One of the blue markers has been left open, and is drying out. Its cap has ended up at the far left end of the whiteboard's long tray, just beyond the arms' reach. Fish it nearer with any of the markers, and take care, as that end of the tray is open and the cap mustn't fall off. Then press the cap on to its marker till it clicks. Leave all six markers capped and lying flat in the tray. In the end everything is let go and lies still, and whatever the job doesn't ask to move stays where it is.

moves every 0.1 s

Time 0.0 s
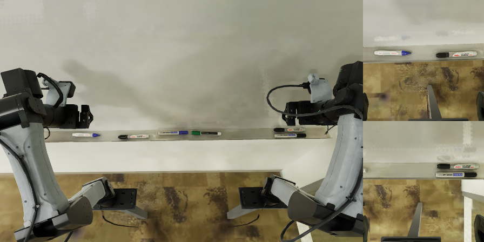C560 R585642333498590544600502501098 L408640333500588547600501499098

L499503501500498499494
L498506502500496499494
L495514504501490497491
L493520506501485495494
L489526508502479493491
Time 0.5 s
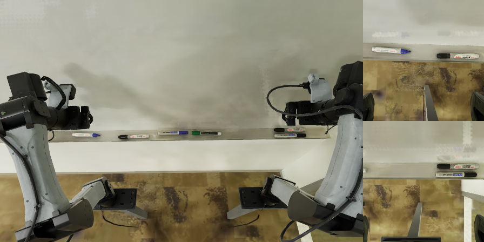C560 R585642333498590544600502501098 L407645333499589547600498506086

L487528512503475492494
L484530513504472492491
L483529514506471492494
L482529514507470492491
L482528515507470492493
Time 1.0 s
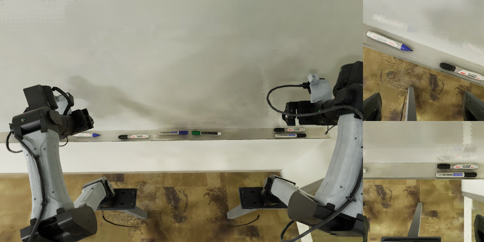C560 R585642333498590544600502501098 L403660336494588546592487536072

L481529515507470492490
L481530516507469492494
L481531515507469492491
L481530516507469493494
L480529516507469493491
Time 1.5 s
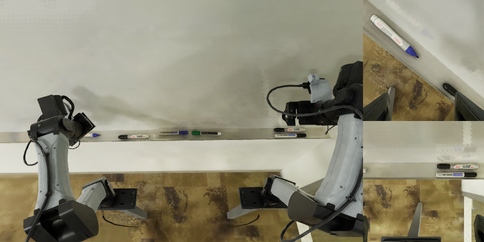C560 R585642333498590544600502501098 L398675340487588546573477565058

L480530517507469493494
L480533516506469493491
L480534515506469493494
L485521512506477495500
L486519511506479496494
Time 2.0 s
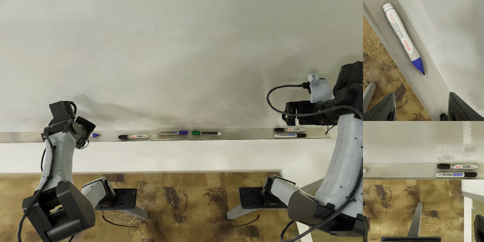C560 R585642333498590544600502501098 L393688344481588544546468583047

L486517510506480497493
L487522507504480496500
L490516504502485497500
L491512504503487498494
L491510504503488499494
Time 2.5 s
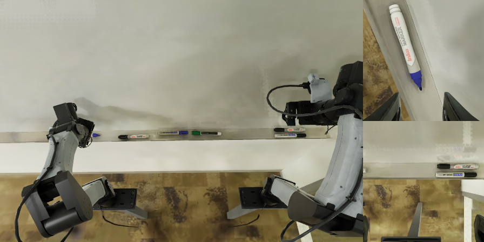C560 R585642333498590544600502501098 L390694347477587545530463588038

L492513501501489498500
L493514500500489498500
L493512500500490499500
L493510498500492499500
L494510498500492499494
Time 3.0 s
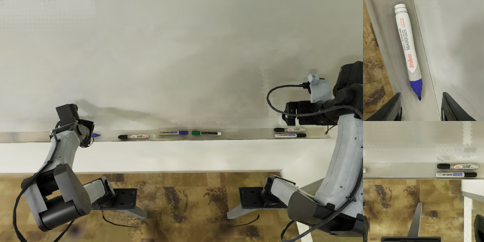C560 R585642333498590544600502501098 L389697348476586544521460589035

L494511498500492499494
L495510497499493500500
L495508496499495500500
L496505496499496501500
L497504496499497501500
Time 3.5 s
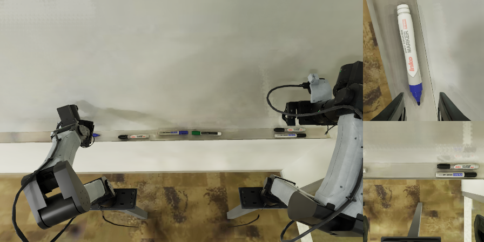C560 R585642333498590544600502501098 L388699349475586544516459590031

L497505495498497501500
L497505495498498500500
L497505495498498500500
L498505495498498500500
L498505495498498500500
L498505495498498500500
L498505495498498500500
L498505495498498500500
L498505495498498500500
L498505495498498500500
L498505495498498500500
L498504496
L498503497
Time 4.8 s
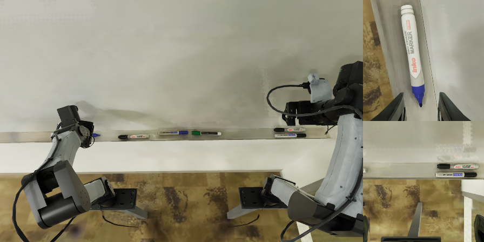C560 R585642333498590544600502501098 L388699348474586543515459590031

L498502497
L499501498
L499501498
L499501498
L499501498
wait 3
L500505501
L500509503
L500516506499499500500
L500519510500498501500
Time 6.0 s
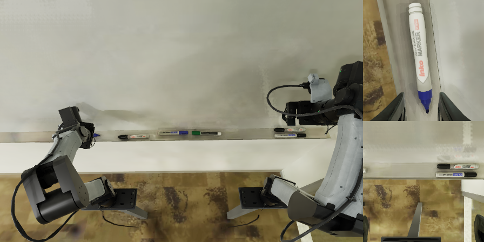C560 R585642333498590544600502501098 L387704348474588540513462592031

L500512510
L501509510
L500507510503500501500
L501507508
L502509504
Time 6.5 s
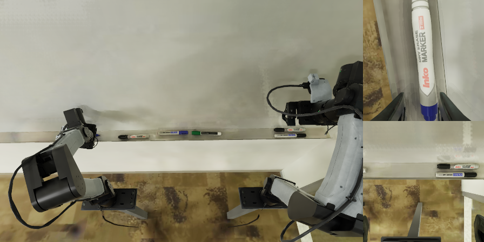C560 R585642333498590544600502501098 L387709349472588540511462592031

L503507503
L503508503500501500500
L504508501
L504508499
L506509495496501499500
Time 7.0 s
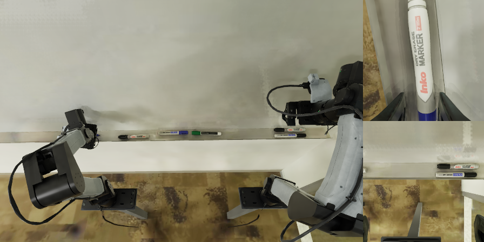C560 R585642333498590544600502501098 L386710350471586541512460591031

L507512493495501498500
L507512492495501498500
L507512492495501497500
L507513492495501497500
L507513492495501497493
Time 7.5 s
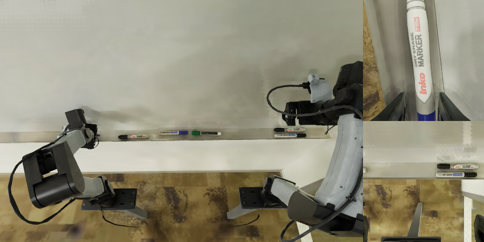C560 R585642333498590544600502501098 L386710351471586541512460591029

L507513491495501497493
L508512491495501497500
L508511492495502497500
L508511492495502497500
L508511492495502497500
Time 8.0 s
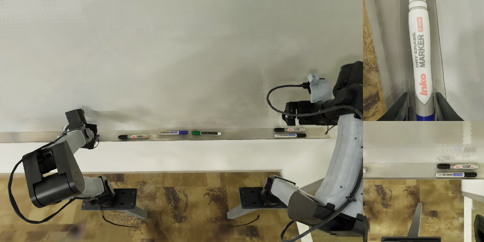C560 R585642333498590544600502501098 L386711351471586541511460591024

L508511492495501497494
L508511492495501497494
L508511492495502497500
L508510493495502497500
L508510493495502497500
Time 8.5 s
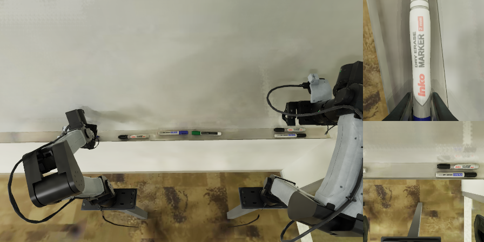C560 R585642333498590544600502501098 L386711350470586541511461591019

L508510493495502497500
L508510493496502497500
L508510493496502497500
L508510493496502497500
L508510493495502497500
L508510492495502497500
L508510493495502497481
L508510493496502497481
L508509493496502497484
L508509493496502497484
